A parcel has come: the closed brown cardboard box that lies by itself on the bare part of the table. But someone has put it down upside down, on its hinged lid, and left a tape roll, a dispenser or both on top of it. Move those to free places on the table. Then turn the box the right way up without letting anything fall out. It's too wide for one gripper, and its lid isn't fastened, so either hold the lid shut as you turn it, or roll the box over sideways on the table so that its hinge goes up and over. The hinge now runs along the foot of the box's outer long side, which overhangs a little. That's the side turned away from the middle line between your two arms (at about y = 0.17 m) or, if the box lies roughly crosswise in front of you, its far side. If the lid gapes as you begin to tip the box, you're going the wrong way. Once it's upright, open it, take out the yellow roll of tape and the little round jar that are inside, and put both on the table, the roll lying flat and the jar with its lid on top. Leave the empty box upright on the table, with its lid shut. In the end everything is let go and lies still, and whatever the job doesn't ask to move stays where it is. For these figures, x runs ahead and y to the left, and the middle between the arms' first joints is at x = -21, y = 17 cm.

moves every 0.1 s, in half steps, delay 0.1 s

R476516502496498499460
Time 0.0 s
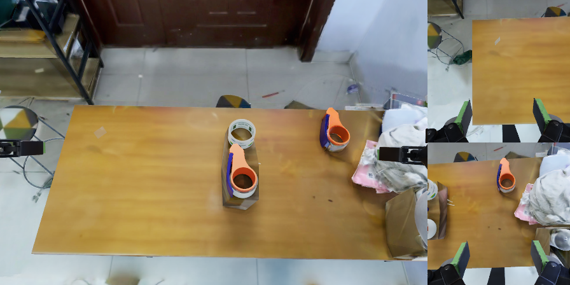C562 R602644321500588547600502496087e583599172 L397641325501588548600499498087e411600175

R454532506492496499460
R430546509487494498460
R413554514484494501474
R406554517484494501490
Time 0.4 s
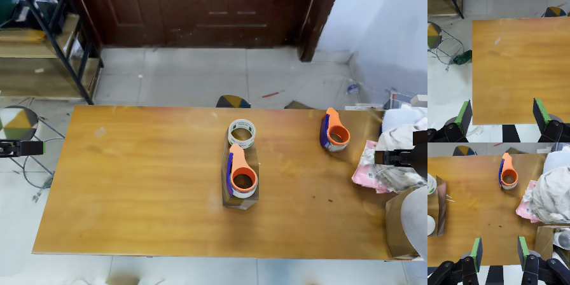C562 R599647321501590544600500498054e582598173 L397641325501588548600499498087e411600175

R404554520482494503500
R404554522482494503500
R405554523484494503500
R405552523484494503500
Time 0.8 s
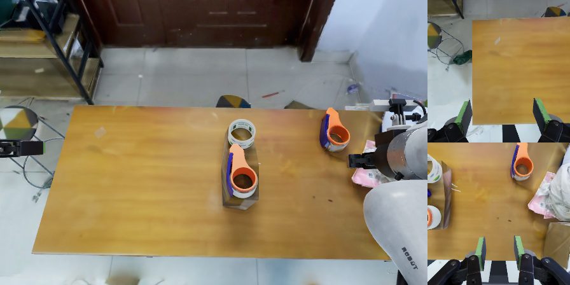C562 R585657321500594535600498503043e584593178 L397641325501588548600499498087e411600175

R405552523484494503500
R405550523484496503500
R403548524482496503500
R401548524482496503500
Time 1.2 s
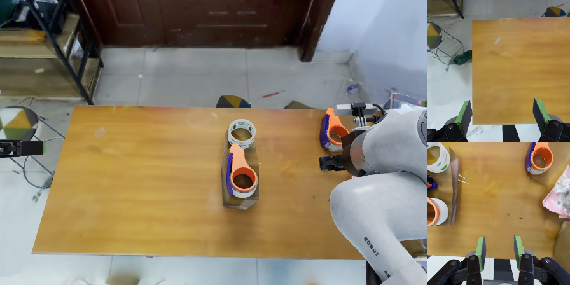C562 R574666323500596528600498507043e586587187 L397641325501588548600499498087e411600175

R401548526482496503500
R401550526482496503500
R399552525482496503500
R399552525482496503500
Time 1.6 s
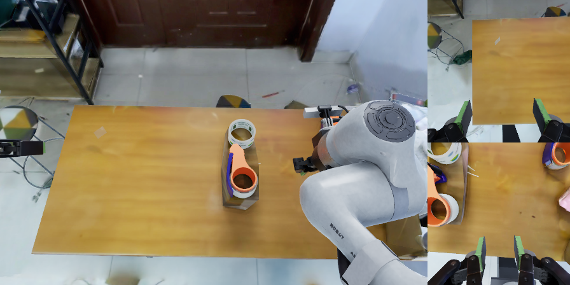C562 R562673324501598520599497511043e585580198 L397641325501588548600499498087e411600175

R398552523482496503500
R396552523480496504500
R400550522483496505500
R407546523483498505500
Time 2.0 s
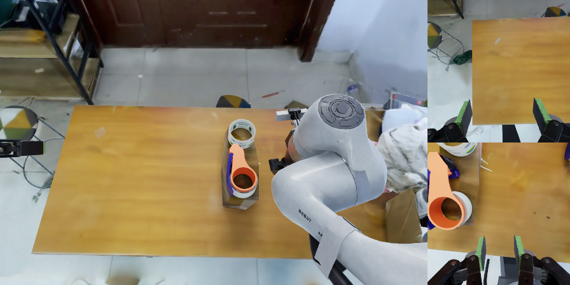C562 R550681326501599512599497515043e583575211 L397641325501588548600499498087e411600175

R416540521487498504500
R428534517489500504500
R438526515491500504500
R447520512492502503500
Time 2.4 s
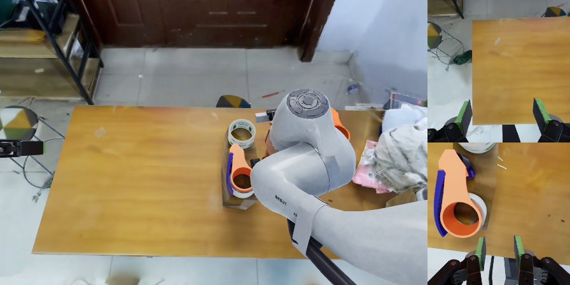C562 R540688328501600505598498518043e580573223 L397641325501588548600499498087e411600175

R455514510494502503500
R459512510494502503500
R463510507
R465510506
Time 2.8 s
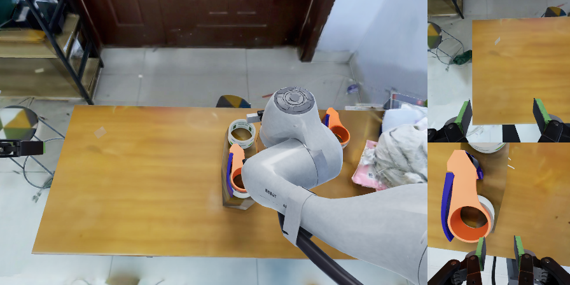C562 R536690329501600502598499520043e579573229 L397641325501588548600499498087e411600175

R465508506496502503500
R467508506
R471506507
R475504507
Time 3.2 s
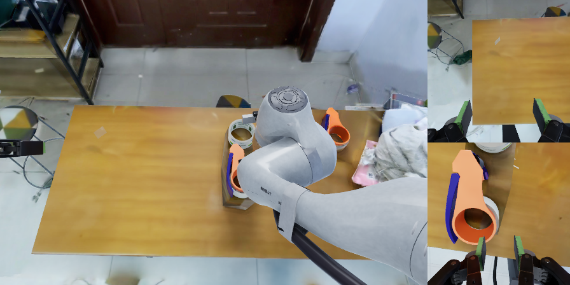C562 R534692329500600501598499520043e579573231 L397641325501588548600499498087e411600175

R479502506
R481500506
R481498506
R483500505
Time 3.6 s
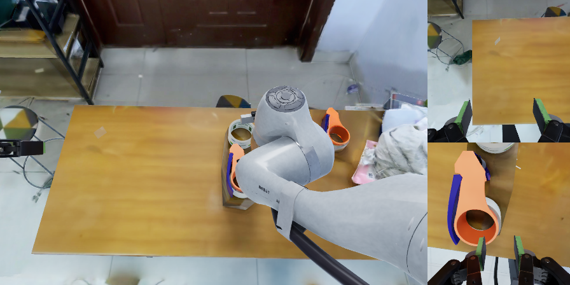C562 R533692329500600500598500520043e578573232 L397641325501588548600499498087e411600175

R489500504
R494502503
hold
hold
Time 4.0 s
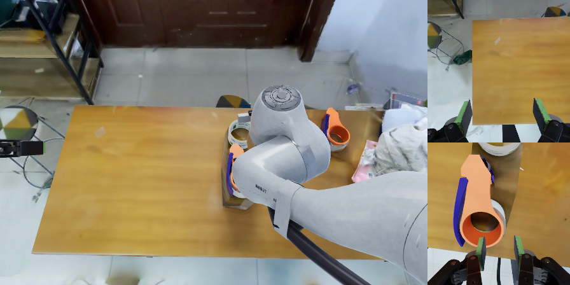C562 R531692330500600500598500519043e578573234 L397641325501588548600499498087e411600175

hold
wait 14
R504528499
R508558501
R510572500498498498500
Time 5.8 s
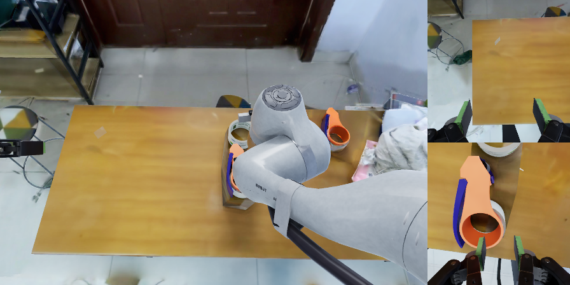C562 R531693330499600501598501519043e578573235 L397641325501588548600499498087e411600175

R510594498
R508604501
R507584503
R509558504
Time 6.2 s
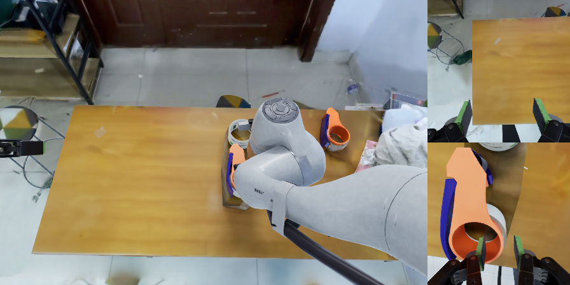C562 R531702329498600500598502518043e577573240 L397641325501588548600499498087e411600175

R509530504
R509512506
R509504506
R509504506
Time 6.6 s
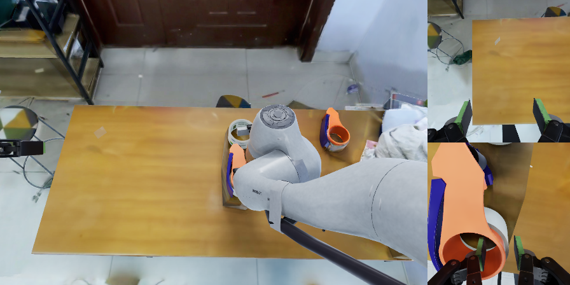C562 R531709329498600499598502519043e576574245 L397641325501588548600499498087e411600175

R509504506
R507504505
R505504503
R500504502500502500460
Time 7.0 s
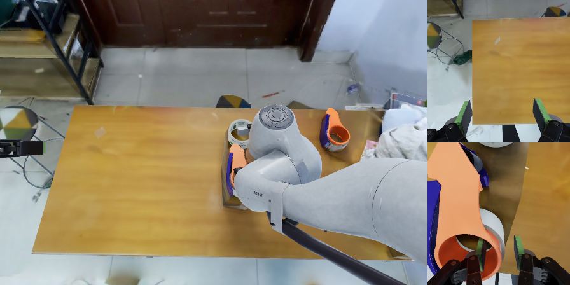C562 R532709330500600500598500519043e576574245 L397641325501588548600499498087e411600175

R498504500500500500460
R496504499500500500460
R496504499500500500475
R498502498500500500486
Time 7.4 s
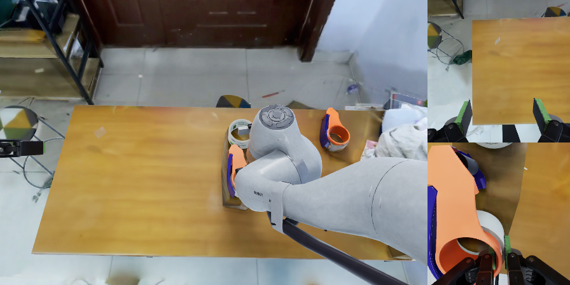C562 R533709330500600500598500519014e576574245 L397641325501588548600499498087e411600175

R498502498500500500486
R498502498500500500486
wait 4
R500470498
R500436498
R500390500
R502346500
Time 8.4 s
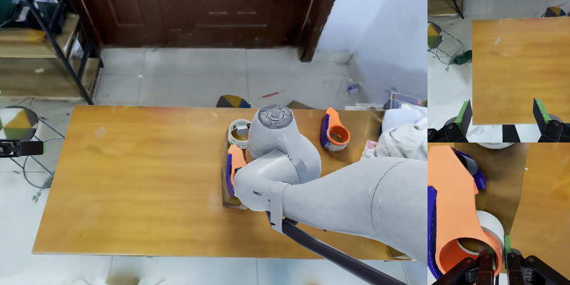C562 R532708330501600499598500519014e576574244 L397641325501588548600499498087e411600175

R534340508
R565354512
R588410514501498506490
R597460517499498508490
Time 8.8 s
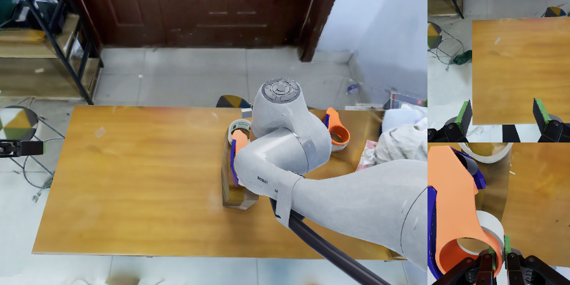C562 R536690334503600500598497518014e578573236 L397641325501588548600499498087e411600175

R592496516497496509490
R564504505497496507490
R559510510499496506490
R560516518501494506490
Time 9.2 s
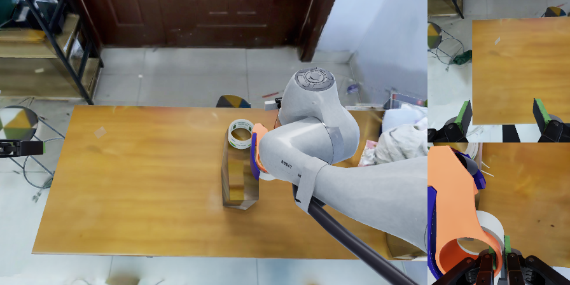C562 R550690337503600499599498517014e580572235 L397641325501588548600499498087e411600175

R572522526501494506490
R561516521501494506490
R565522523501494504490
R565526525500494502490
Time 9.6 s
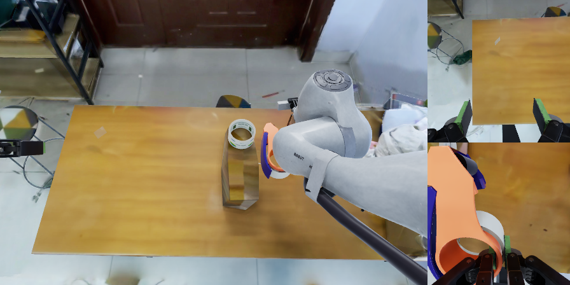C562 R558694340501600499599499516014e581573238 L397641325501588548600499498087e411600175

R574532527500494502490
R567550524500494502490
R559564522501494504490
R541558515500492502490
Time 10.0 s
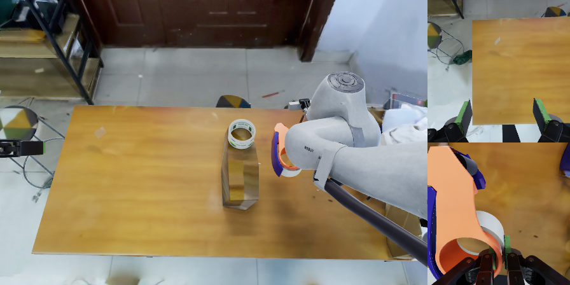C562 R567700343501600499599499516014e582573243 L397641325501588548600499498087e411600175

R526566509500492502490
R515570505502492502490
R511560504502494502490
R512564500502494502490
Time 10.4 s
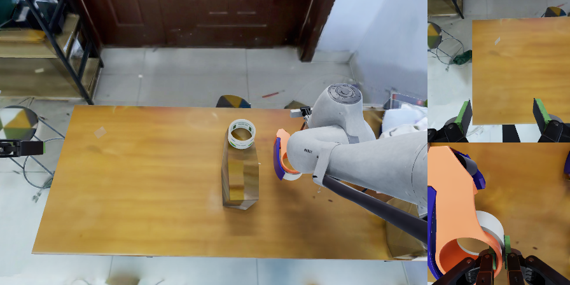C562 R571713345500600499599500517014e583575253 L397641325501588548600499498087e411600175

R513560502
R513552502
R513546502
R513538504
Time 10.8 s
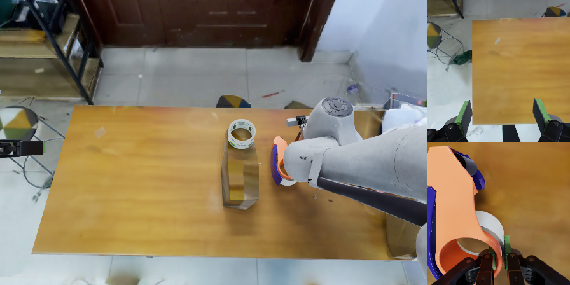C562 R571724345500600499598501518014e583578262 L397641325501588548600499498087e411600175

R515528503
R515518503
R513512504
R513506506
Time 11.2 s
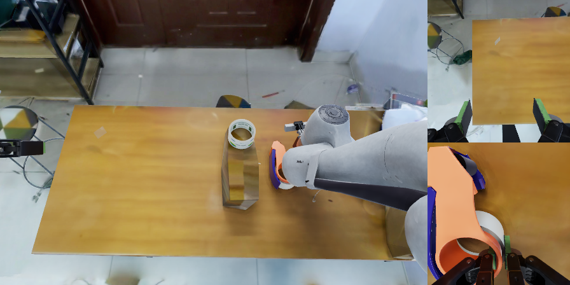C562 R571731345499600499598501519014e583580267 L397641325501588548600499498087e411600175

R513506506
R513500506
R513502506
R513504506
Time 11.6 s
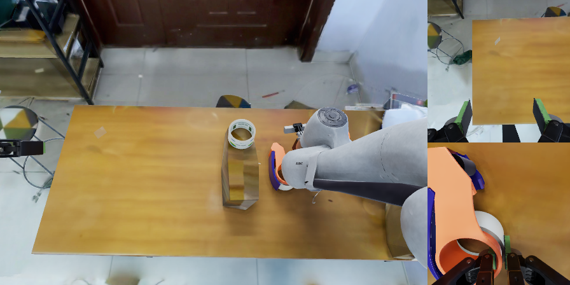C562 R571733345499600499598501519013e583581269 L397641325501588548600499498087e411600175

R511504504
R511504504
R513504504
R513504502
R513504502
R513504502
R511504502
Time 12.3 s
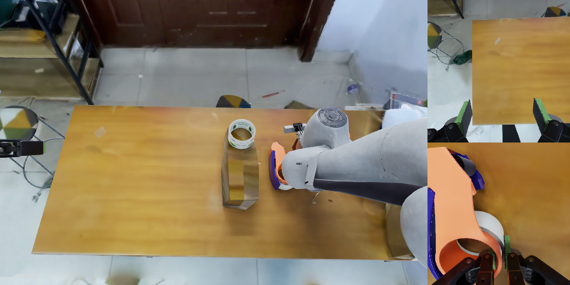C562 R571733345499600500598501519013e583581269 L397641325501588548600499498087e411600175

R508504501
R504504497
R504504497
R504504497
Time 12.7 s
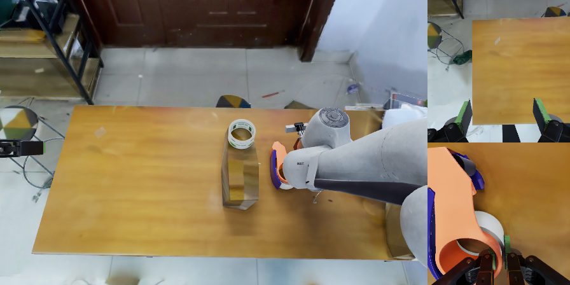C562 R572733346499600500598500519014e583581270 L397641325501588548600499498087e411600175

R504504497498500498530
R504504497498500498530
R504504497498500498530
R500500500500500500519
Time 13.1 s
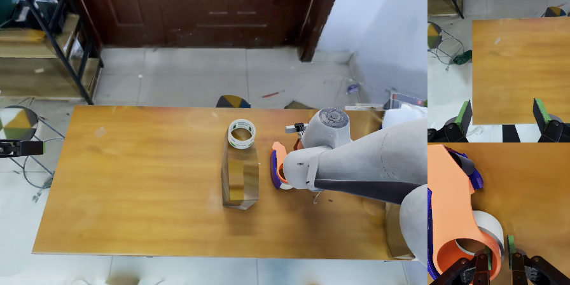C562 R573734345500600500598500519030e583582270 L397641325501588548600499498087e411600175

R495492505500500500507
R493488505
R494488503
R498490500
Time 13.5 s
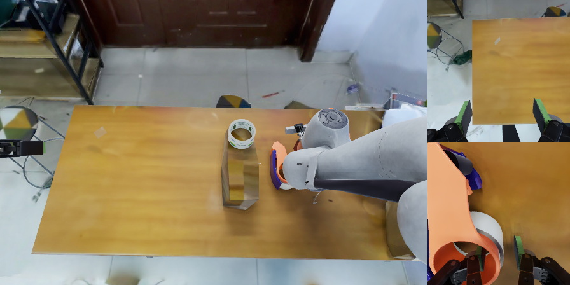C562 R573735345500600500598500519043e583582271 L397641325501588548600499498087e411600175

R501492496
R501494494
R501494494
R501494496
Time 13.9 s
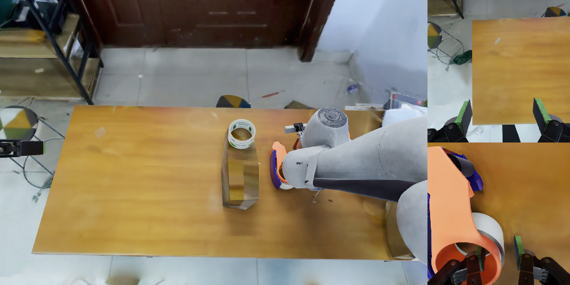C562 R572734346500600499598500519043e583582271 L397641325501588548600499498087e411600175

R500462498
R500430498
R490392502
R480364504
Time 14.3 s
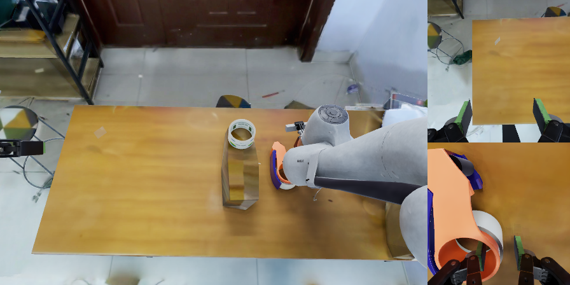C562 R573731346501600498598500519043e583581268 L397641325501588548600499498087e411600175

R459370510503514504500
R442388515503528504500
R429418521503538504500
R420442527500542502500
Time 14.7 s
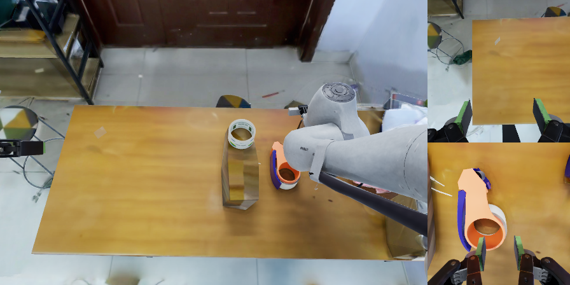C562 R568712348501600499599499510043e582576256 L397641325501588548600499498087e411600175

R433468524501532504500
R430474531501534504500
R429474535499536504500
R439480532499530504500
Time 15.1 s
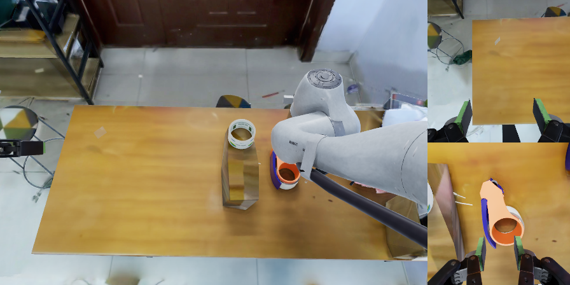C562 R559704352501600501600499491043e581575253 L397641325501588548600499498087e411600175

R432480537499534504500
R424484540497538505500
R439496535497530505500
R436498538497528505500
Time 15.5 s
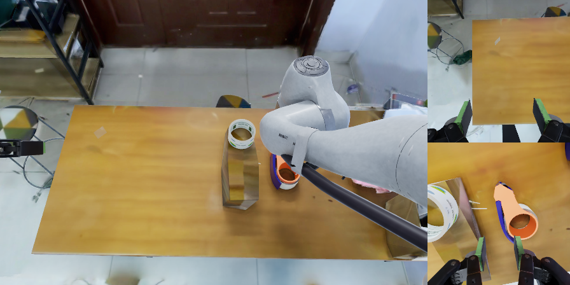C562 R550698355502600501596499473043e579575254 L397641325501588548600499498087e411600175

R438502538497526505500
R438502538496524503500
R447506534496518503500
R453508531496514503500
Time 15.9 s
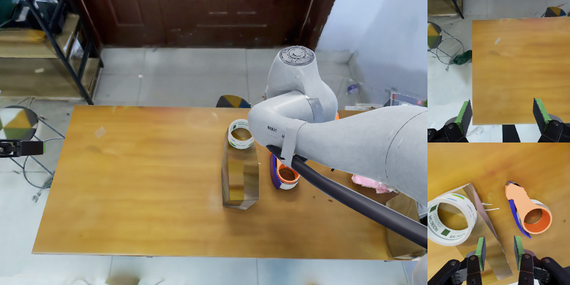C562 R542695358501600501592499461043e578576257 L397641325501588548600499498087e411600175

R463512529496514503500
R466512526498512502500
R468512526498510502500
R470512524498508502500
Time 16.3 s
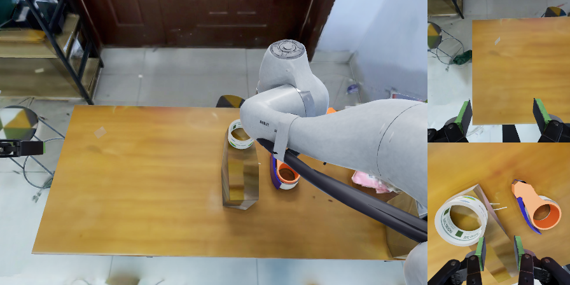C562 R538693361501600501589500454043e577577259 L397641325501588548600499498087e411600175

R477514520498506500500
R477516520498506500500
R477516520498506500500
R477516520498506500500
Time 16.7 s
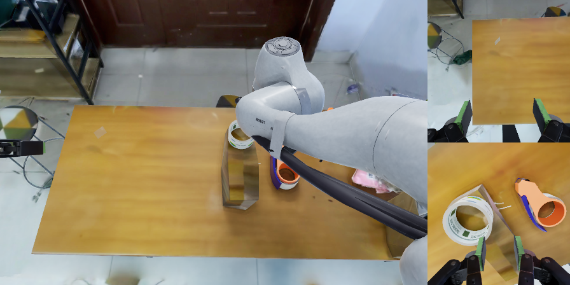C562 R535693362500600501587500450043e576578260 L397641325501588548600499498087e411600175

R481516520
R487516517
R491518516
R492518514
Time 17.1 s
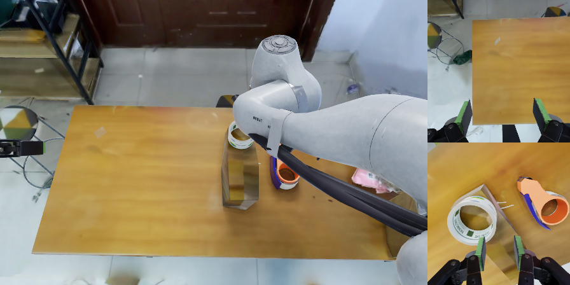C562 R534692363500600501586500448043e576578261 L397641325501588548600499498087e411600175

R492518514
R492518514
R492516514
R496512511
R500506510
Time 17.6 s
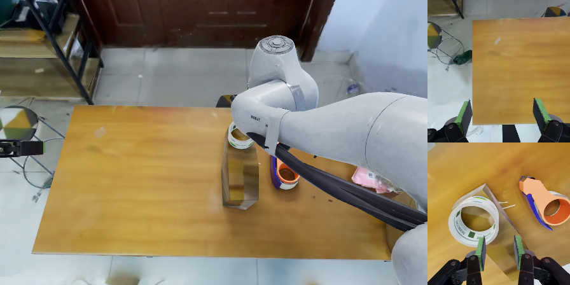C562 R533694363500600500586500448043e575579263 L397641325501588548600499498087e411600175

R503502506
R505498503
R504496499
R504496497
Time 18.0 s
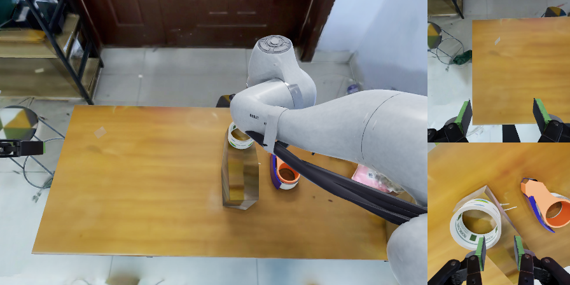C562 R532695365500600499586500448043e575580265 L397641325501588548600499498087e411600175

R501496496
R501496496
R501496496
R502496498
R502496498
R504496497
R504496497
R504496497
R503498495
R503498495
R503500495
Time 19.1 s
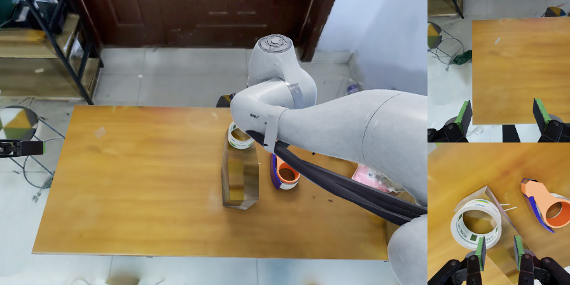C562 R532695365500600500586500448043e575580265 L397641325501588548600499498087e411600175

R501502496
R501502496
hold
hold
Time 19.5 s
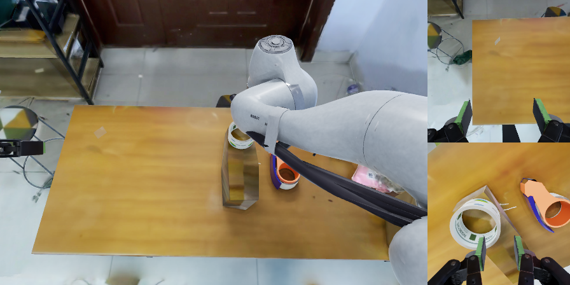C562 R533695364500600500586500448043e575579264 L397641325501588548600499498087e411600175

hold
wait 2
R500530502
R501560504
R501576506
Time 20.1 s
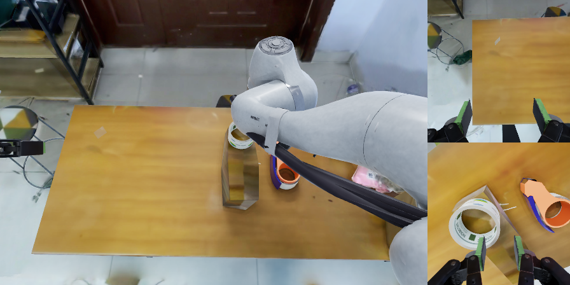C562 R533696364500600500586500449043e575579264 L397641325501588548600499498087e411600175

R499596508
R498608513
R496590513
R494564513
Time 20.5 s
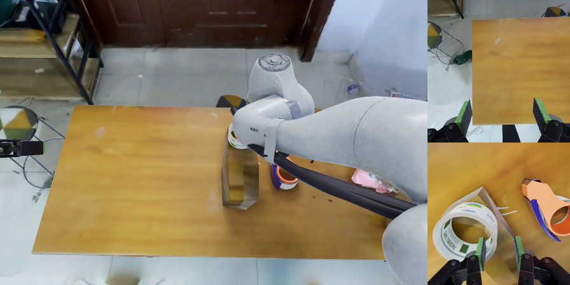C562 R534706363500600501586501449043e575581267 L397641325501588548600499498087e411600175

R494536513
R495518515
R495510515
R495510515
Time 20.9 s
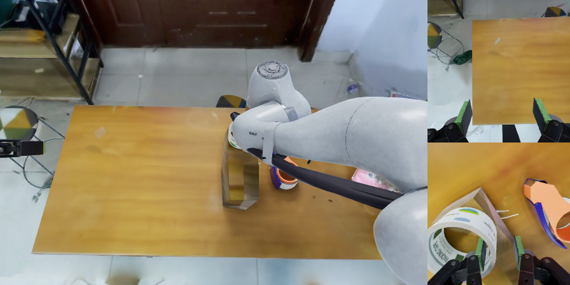C562 R534711363500600500586500449043e574583271 L397641325501588548600499498087e411600175

R494510511
R494510509
R495508505
R496504501498500500460
